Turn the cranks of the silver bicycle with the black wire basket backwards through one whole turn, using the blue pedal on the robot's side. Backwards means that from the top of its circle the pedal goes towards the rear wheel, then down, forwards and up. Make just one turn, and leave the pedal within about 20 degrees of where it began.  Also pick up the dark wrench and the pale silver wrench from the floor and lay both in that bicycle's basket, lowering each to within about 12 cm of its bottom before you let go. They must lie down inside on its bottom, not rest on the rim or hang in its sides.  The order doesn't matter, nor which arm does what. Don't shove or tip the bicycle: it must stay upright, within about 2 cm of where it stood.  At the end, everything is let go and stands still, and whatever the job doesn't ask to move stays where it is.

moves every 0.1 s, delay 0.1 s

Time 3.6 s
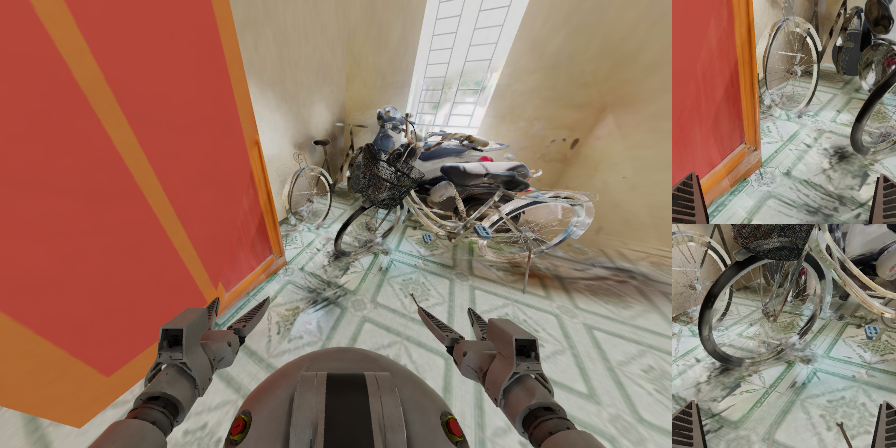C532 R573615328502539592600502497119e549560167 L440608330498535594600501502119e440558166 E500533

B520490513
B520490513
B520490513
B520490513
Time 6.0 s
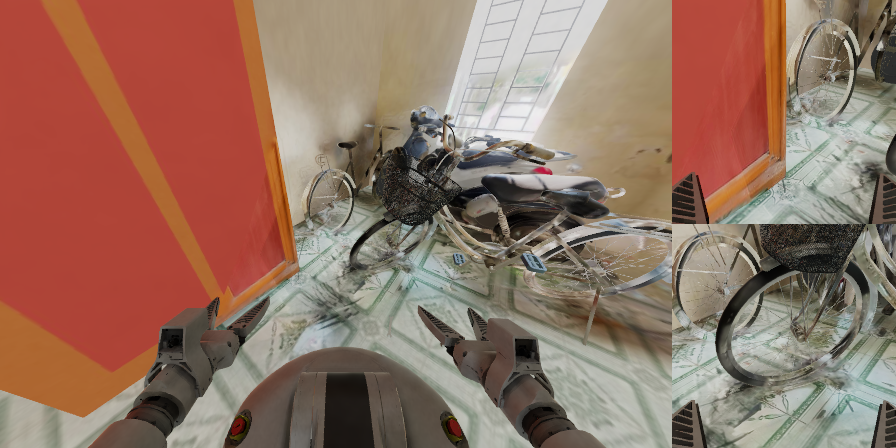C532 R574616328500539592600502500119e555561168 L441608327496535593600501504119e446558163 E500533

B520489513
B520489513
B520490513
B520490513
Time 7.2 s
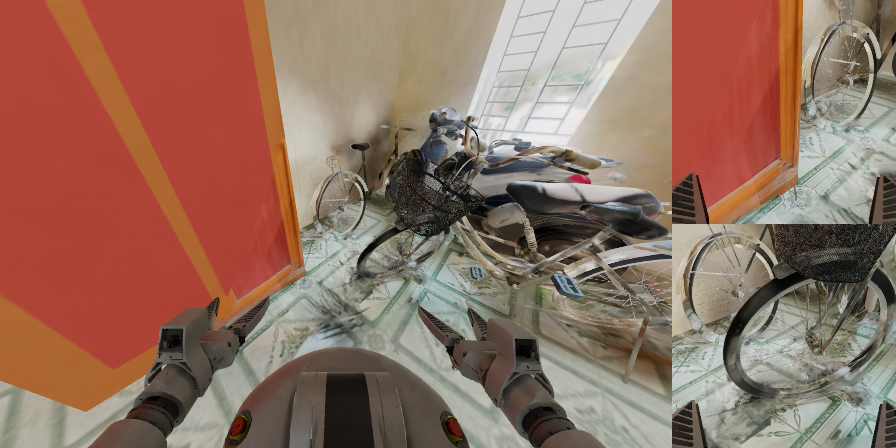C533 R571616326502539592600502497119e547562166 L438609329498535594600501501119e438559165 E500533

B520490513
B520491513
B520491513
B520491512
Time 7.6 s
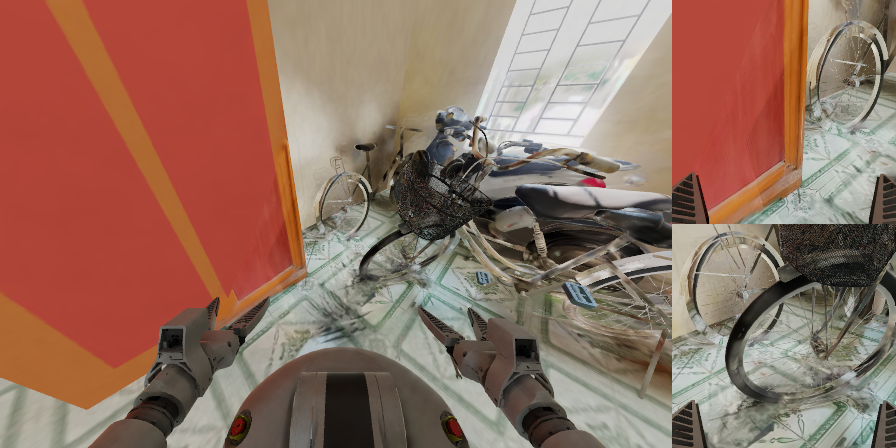C533 R569616325502539592600502497119e545562164 L436609327498535594600501502119e436559163 E500533

B520491513
B521491513
B521492513
B521492513
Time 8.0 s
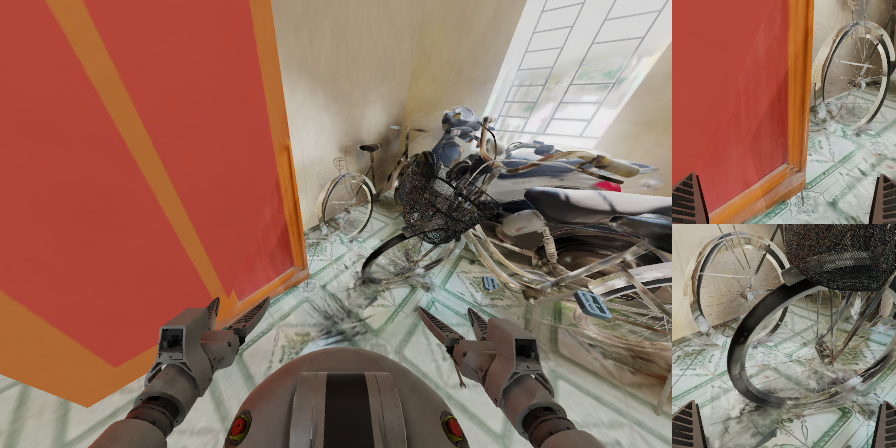C533 R570616324501539592600502498119e548562164 L437609326497535594600501503119e439559161 E500533

B521492513
B521492513
B521492513
B521492513
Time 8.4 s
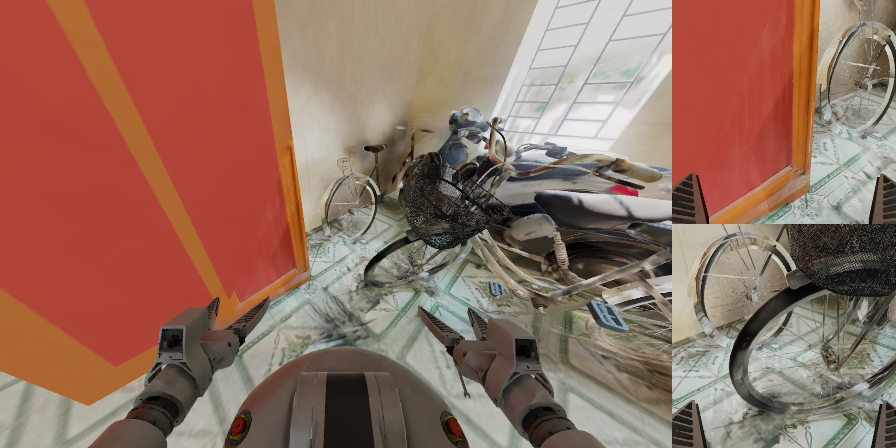C532 R573619327500539592600502499119e552564167 L440612327496535593600501504119e443562163 E500533

B521493513
B521493513
B521493513
B521492513
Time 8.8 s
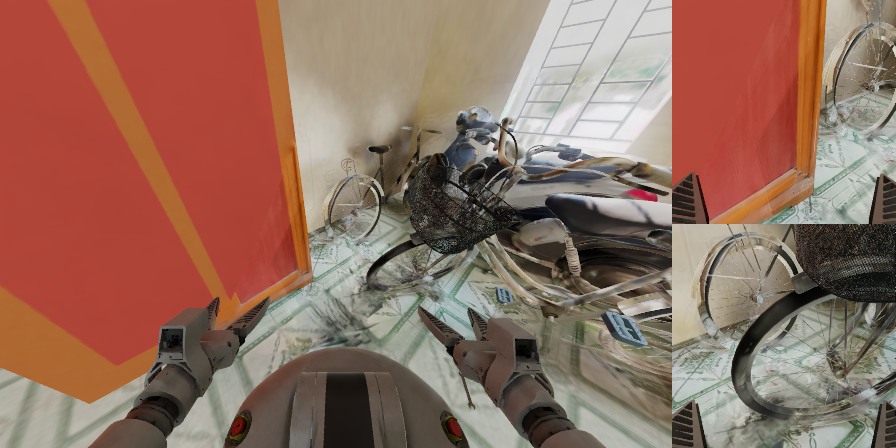C533 R573614328501539592600502498119e551560168 L440607329497535594600501503119e442557165 E500533

B521492513
B522492513
B522492513
B522492513
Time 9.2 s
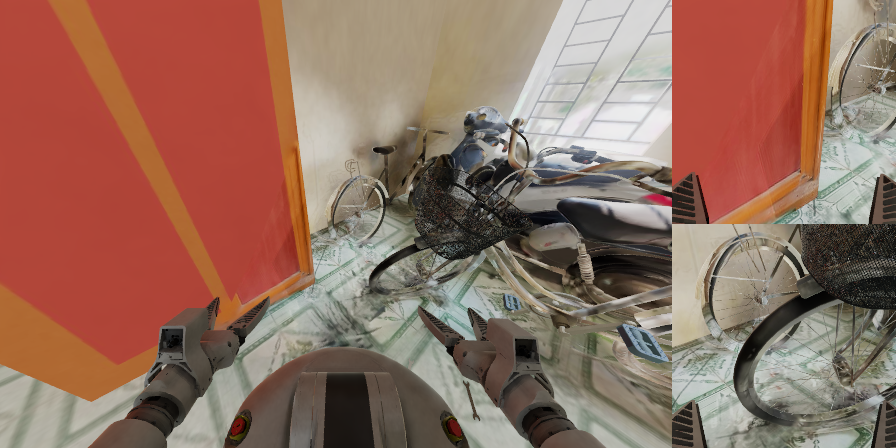C533 R571614326501539592600502498119e549559165 L438607327497535594600501503119e440557163 E500533

B521492513
B521492513
B521492513
B521492513
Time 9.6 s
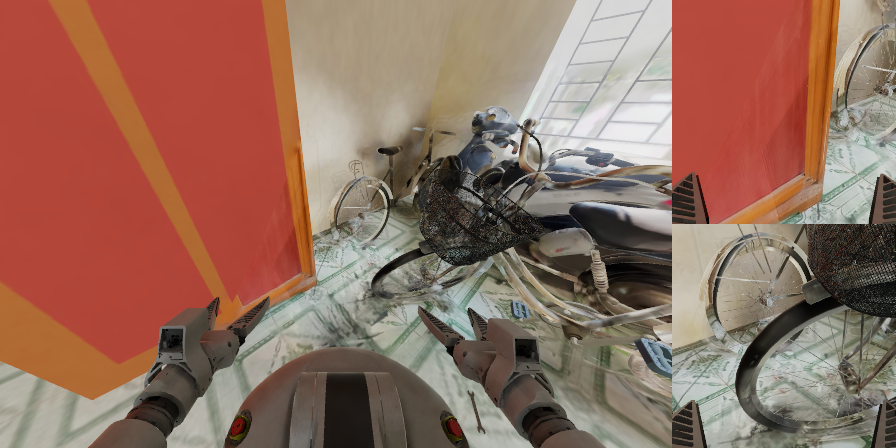C532 R573613328501539592600502498119e551558168 L440606330498535594600501502119e442556166 E500533

B521492513
B521492512
B521492513
B521492513
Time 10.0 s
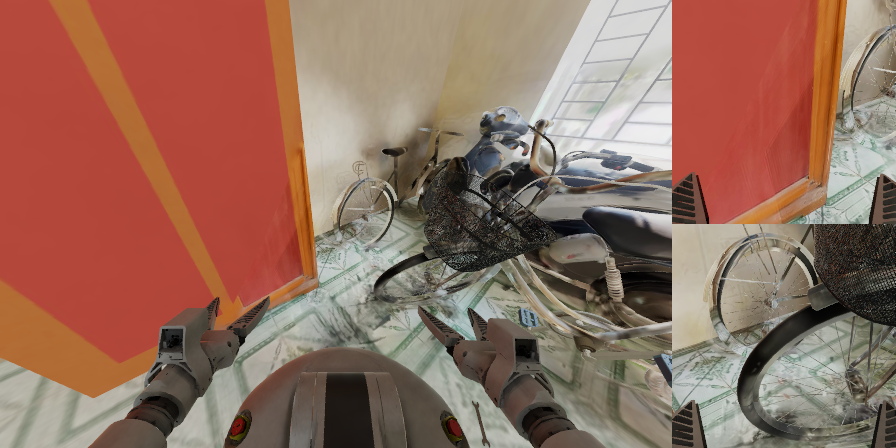C533 R574615327503539592600502496119e549560166 L441608330499535594600501501119e440558165 E500533

B517494509
B512496506
B508498503
B505499501
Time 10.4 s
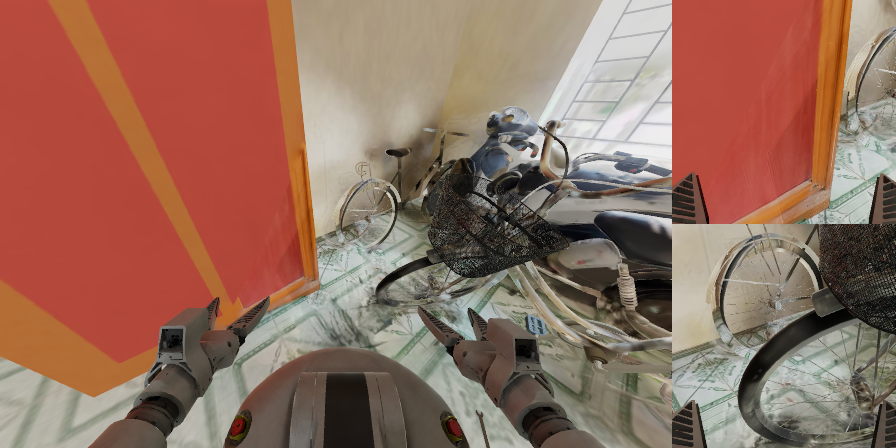C532 R577618329502539592600502497119e554563168 L444610331498535594600501502119e445560166 E500533

hold
hold
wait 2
R501510498500501505500
R502520495499501510500
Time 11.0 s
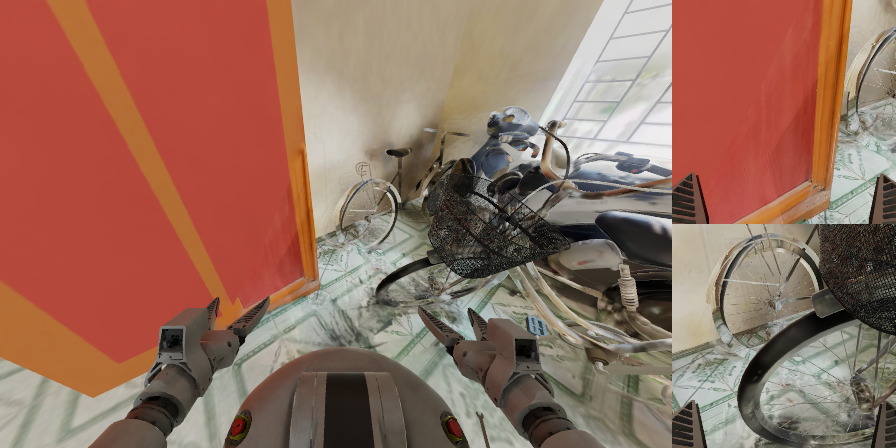C533 R574618326501539592600505496119e550562167 L441608329498535594600501502119e441559165 E500533

R506532493499503518487
R509540492499505523487e503516508
R511544491497506524485e509519508
R509544492496505523492
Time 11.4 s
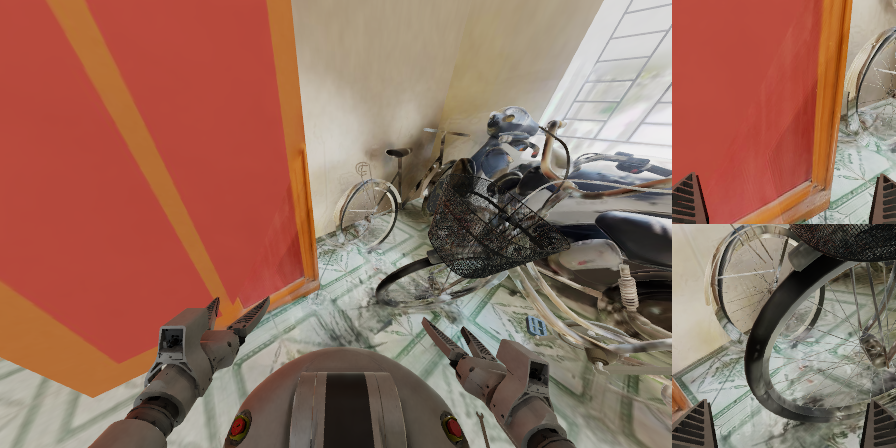C533 R577633322495541591594534490100e550567170 L441608329498535594600501502119e441559165 E500533

R508547494493505523487
R508550496491506523492
R505553500489507522486
R505556502487507520491e518533524
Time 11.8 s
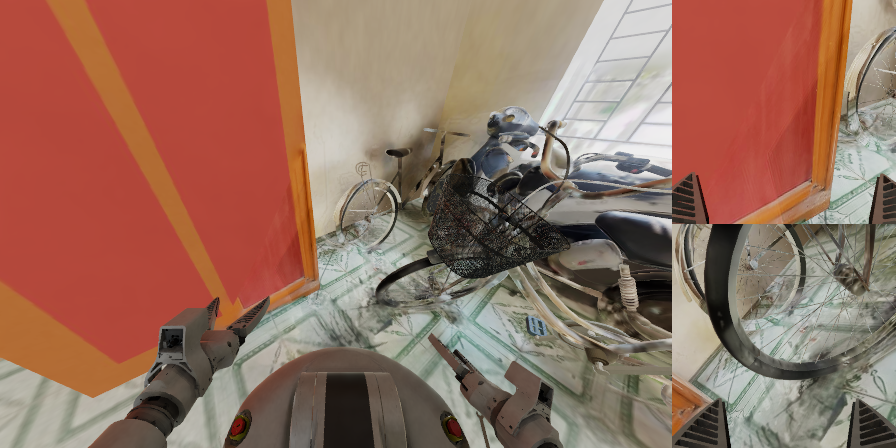C533 R580654319489549586576560476080e553578177 L441608329498535594600501502119e441559165 E500533

R503561505483506517487e520537530
R503565506481505513492
R499564508479502508487
R498565509477500505491
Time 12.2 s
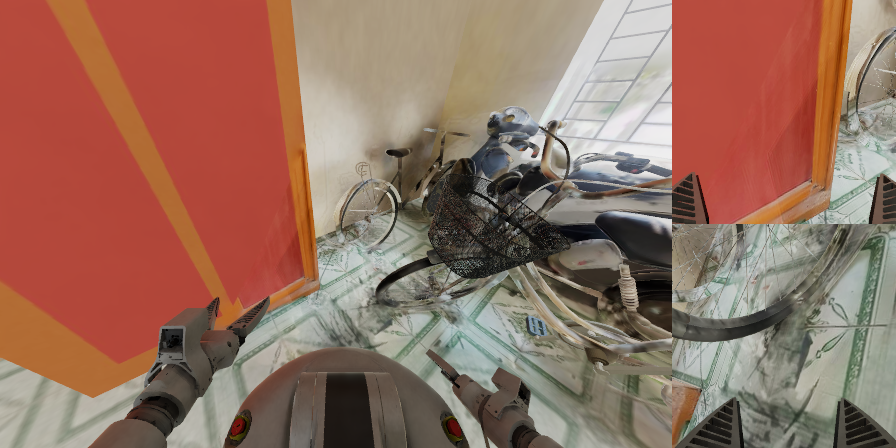C533 R582681318484569570561563452061e559592191 L441608329498535594600501502119e441559165 E500533

R497560510477497500486
R497556511478495497492
R495548509479493494500
R495542508480491492500
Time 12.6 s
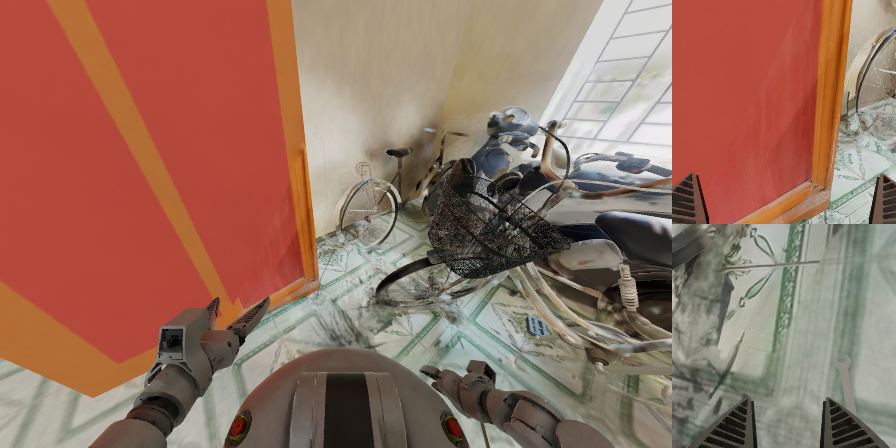C533 R582707317485590541566541436047e562605214 L441608329498535594600501502119e441559165 E500533

R495536506480490491500
R496532503480489490500e505509558
R495522502483489491500e504504550
R500516500485490491500
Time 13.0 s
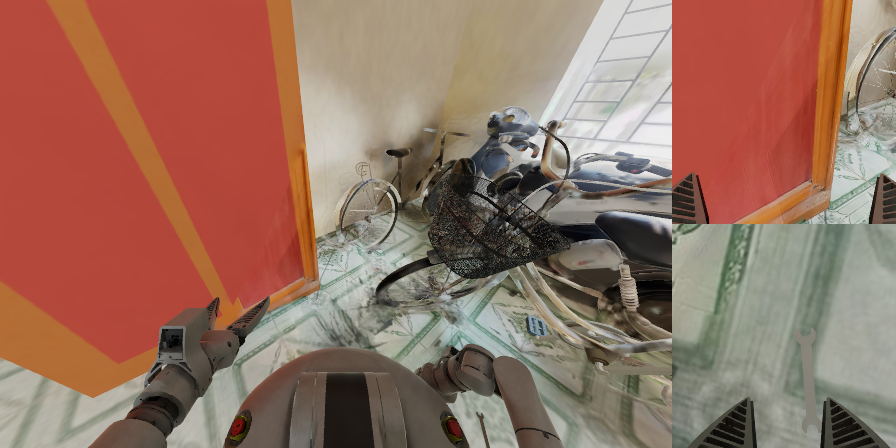C533 R580721315493599512578513439047e563609235 L441608329498535594600501502119e441559165 E500533

R499509501489491493500
R498504503492493495500
R500501502496496498500
R499499504
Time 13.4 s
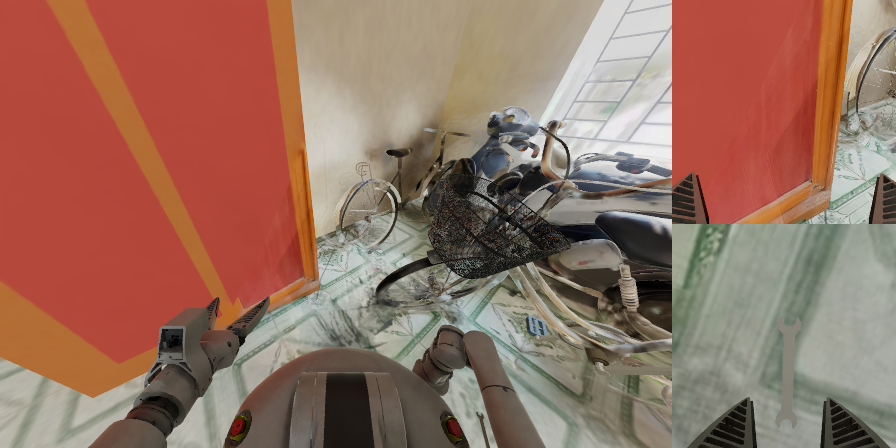C532 R583726316500600499584500446047e566611248 L444610331498535594600501502119e445560166 E500533

R500499502
R500499502
R500499502
R500499502
R500499502
hold
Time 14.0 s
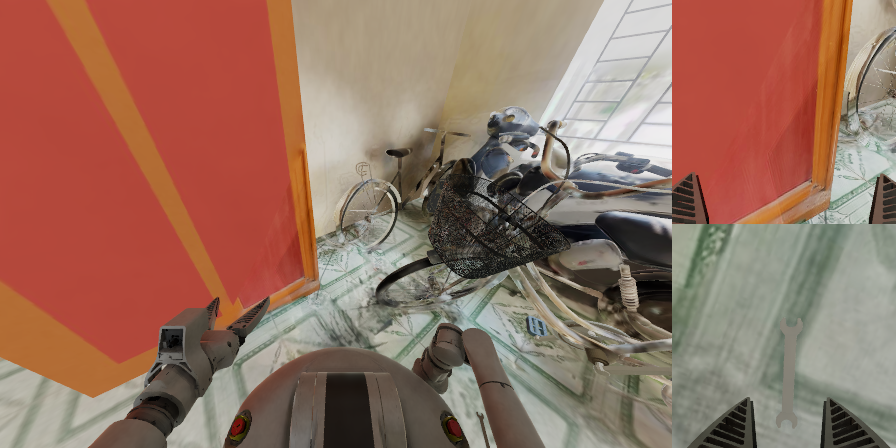C532 R583726316500600499584500446047e566611249 L444610331498535594600501502119e445560166 E500533

hold
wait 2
R501513501500502500500
R502526502500504500500
R505530502500504499500
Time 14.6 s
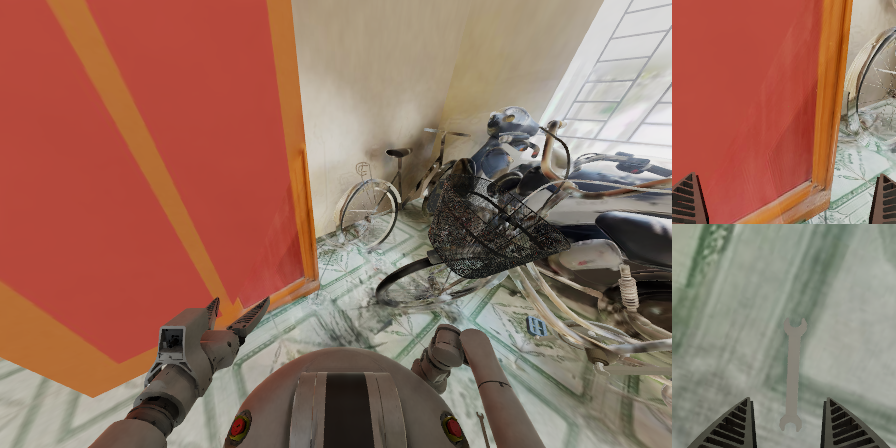C532 R582731316499600499583500445047e567611250 L444610331498535594600501502119e445560166 E500533

R506530502500503499500
R505525502
R505521502
R503515502
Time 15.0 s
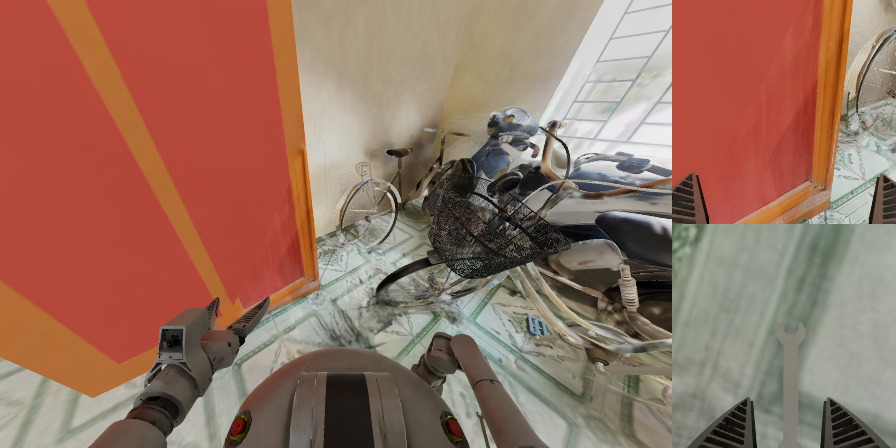C532 R583741317499600499582500443047e569610254 L444610331498535594600501502119e445560166 E500533

R503511502
R503506502
R503502501
R502500501
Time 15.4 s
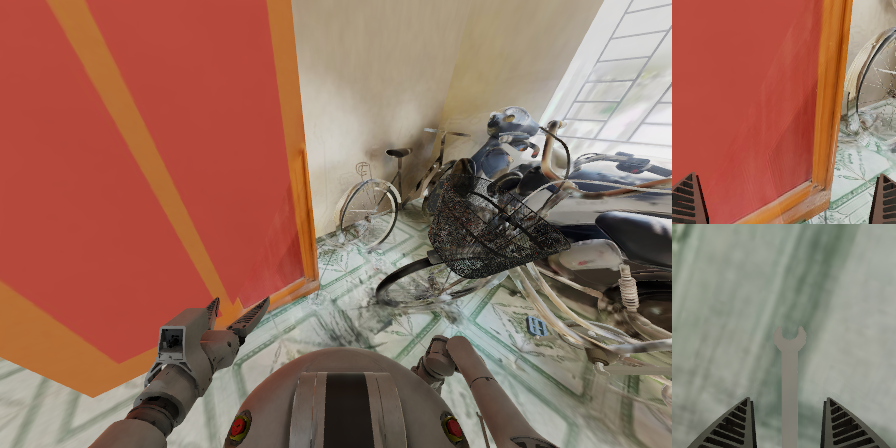C532 R584744317499600499582500442047e570610256 L444610331498535594600501502119e445560166 E500533

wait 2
R501501501
hold
R500501500500501500496
hold
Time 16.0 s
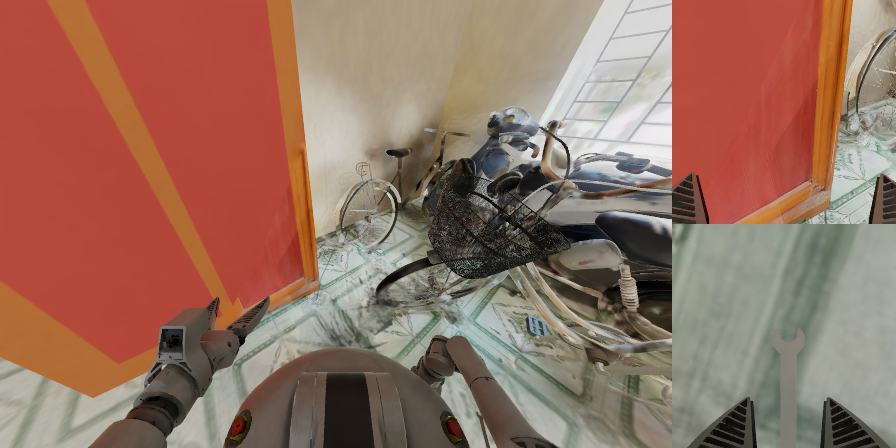C532 R584744317500600499582500442046e570610256 L444610331498535594600501502119e445560166 E500533

R500501500500500500495
hold
R501501501
R501501501
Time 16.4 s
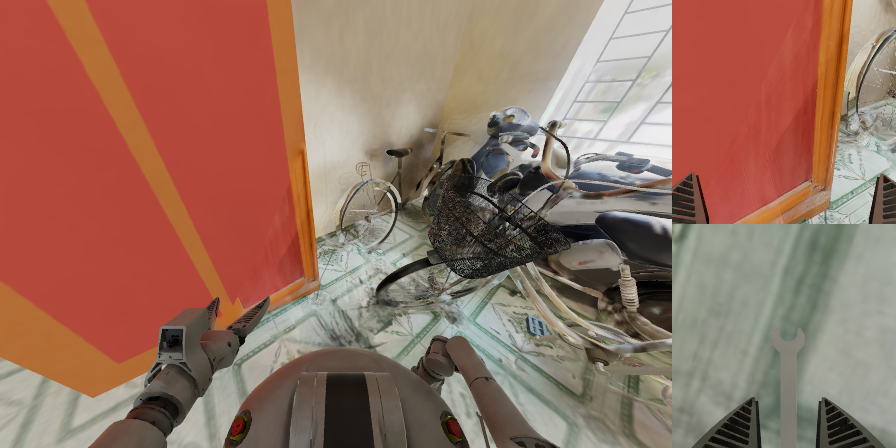C532 R584745317500600499582500442040e570610256 L444610331498535594600501502119e445560166 E500533

R500501501
R500501500
hold
R500501500
R500502500
hold
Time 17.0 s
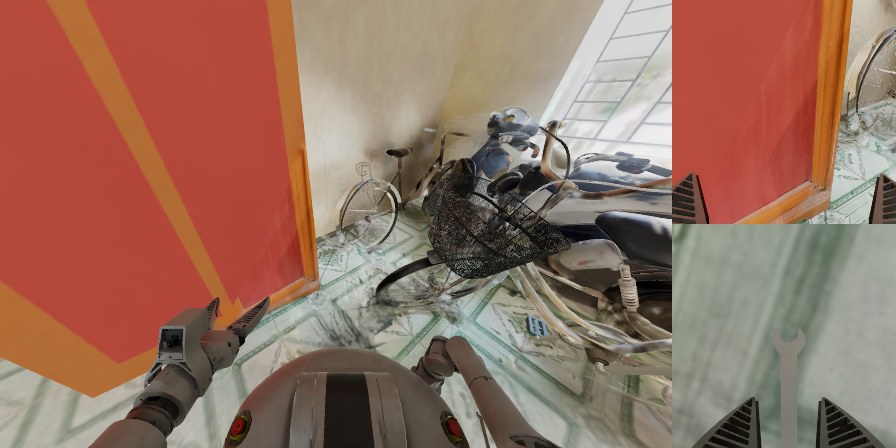C532 R584745317500600499582500442040e570610256 L444610331498535594600501502119e445560166 E500533

hold
R501501500
hold
hold
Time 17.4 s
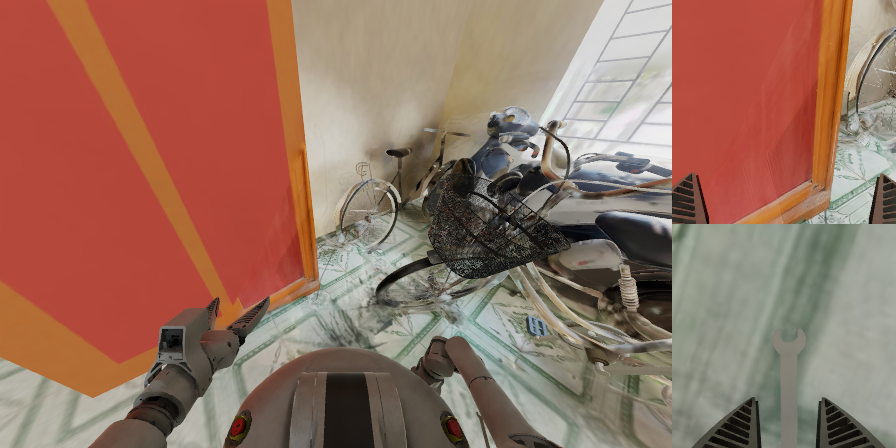C532 R584745317500600499582500442040e570610257 L444610331498535594600501502119e445560166 E500533

R500501501
hold
hold
R500501500
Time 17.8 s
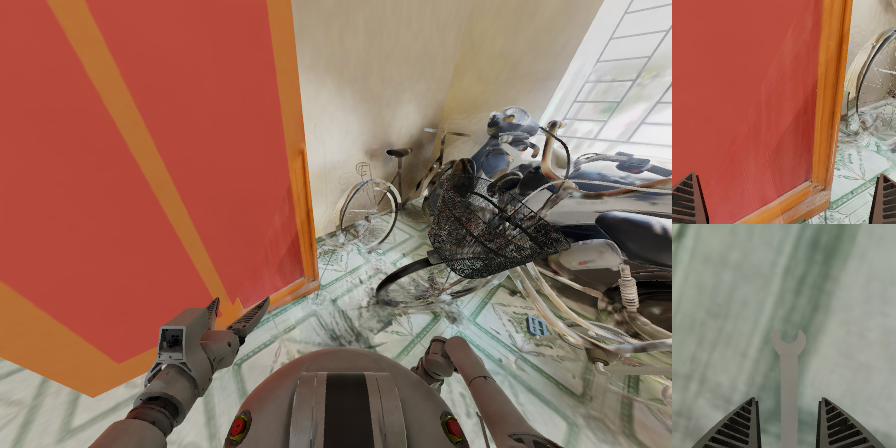C532 R584746317500600499582500442040e570610257 L444610331498535594600501502119e445560166 E500533

hold
hold
R501501500
hold
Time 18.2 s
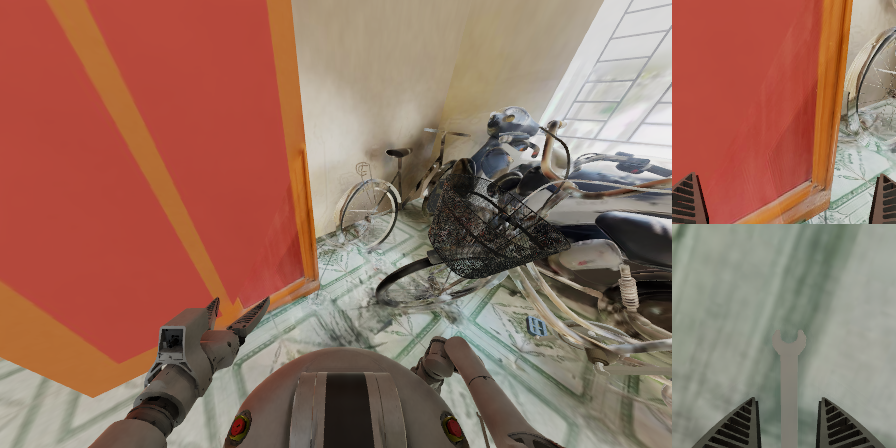C532 R584746317500600499582500442040e570610257 L444610331498535594600501502119e445560166 E500533

R500500500
hold
R500499500
R500498499
R500499498
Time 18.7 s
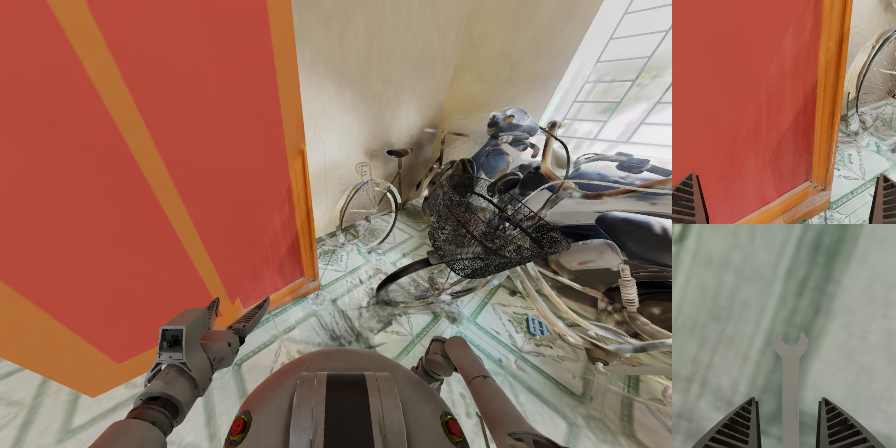C533 R581744316500600500582500442040e566608255 L441608329498535594600501502119e441559165 E500533

R499501496
R499501496
R499501496
R499500496
R499500496
R499502495499501501495
